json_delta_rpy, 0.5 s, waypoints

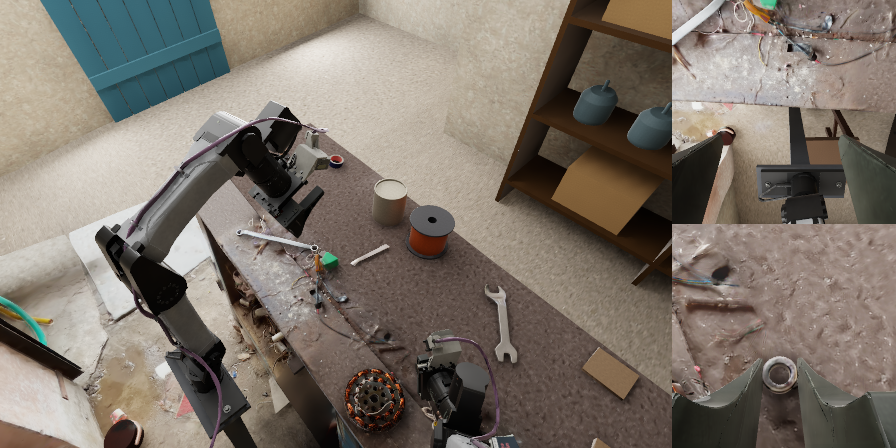R 383 16 12, 46 80 -40, 87 -50 1, 25. L 279 357 288, 45 0 -89, -1 -100 0, 87. Camera -4 -133 845, 45 53 -72, 76 -65 0

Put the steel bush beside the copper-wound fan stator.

{"right": {"position": {"x": -12.7, "y": 0.5, "z": -6.8}, "rotation": {"roll": -0.5, "pitch": 1.5, "yaw": 1.0}, "grip": 0.08}, "left": {"position": {"x": 0.1, "y": 0.0, "z": 0.2}, "rotation": {"roll": 0.0, "pitch": -0.1, "yaw": 0.0}}}
